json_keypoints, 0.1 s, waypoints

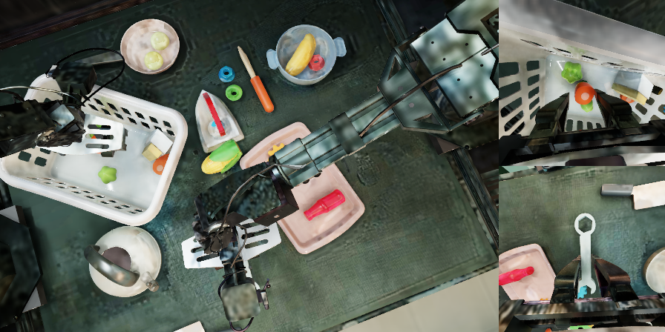R -131 33 41, -33 -2 -94, 10 99 -6, 19. L 143 210 42, 12 -5 -99, -40 -92 -1, 47. Camera -107 6 701, 17 -6 -98, -35 -94 0
{"right": {"points": [-91.2, 36.0, 153.9, -132.6, 14.0, 41.7, -128.7, 52.8, 39.5]}, "left": {"points": [128.6, 215.9, 160.7, 129.5, 179.4, 41.5, 156.4, 241.2, 41.9]}}

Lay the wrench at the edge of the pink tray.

{"right": {"points": [-82.5, 40.1, 178.3, -125.1, 31.5, 65.9, -122.2, 54.7, 65.4]}, "left": {"points": [127.7, 217.3, 160.9, 128.7, 179.2, 42.1, 156.1, 241.9, 41.9]}}
